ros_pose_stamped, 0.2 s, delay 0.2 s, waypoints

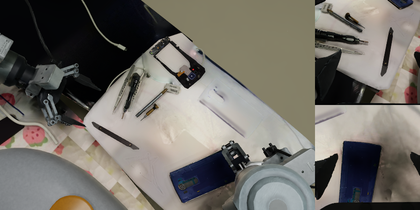R 415 -201 77, 22 0 -98, -29 -95 -6, 92. L 300 151 66, 30 -78 -55, -88 -44 15, 92. Camera 273 -80 771, 18 17 -97, 66 -75 -1
right_pose: {position: {x: 0.4150, y: -0.2007, z: 0.0770}, orientation: {x: -0.982, y: 0.150, z: -0.110, w: 0.016}}
right_gripper: {position: 0.0922}
left_pose: {position: {x: 0.2996, y: 0.1509, z: 0.0662}, orientation: {x: 0.769, y: -0.432, z: 0.362, w: 0.302}}
left_gripper: {position: 0.0922}

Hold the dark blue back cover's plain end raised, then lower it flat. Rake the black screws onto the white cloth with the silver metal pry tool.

right_pose: {position: {x: 0.4159, y: -0.1865, z: 0.0670}, orientation: {x: -0.981, y: 0.187, z: -0.056, w: 0.004}}
left_pose: {position: {x: 0.2821, y: 0.1435, z: 0.0562}, orientation: {x: 0.734, y: -0.481, z: 0.341, w: 0.337}}
